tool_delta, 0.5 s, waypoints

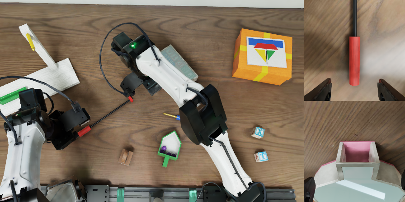R 11 826 367, 22 97 15, -60 1 80, 90. L -245 814 174, 21 97 15, 60 -1 -80, 49. Camera 892, 2 95 33, 100 -2 0

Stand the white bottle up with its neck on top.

R506497543500499501501 L501499499499499500501
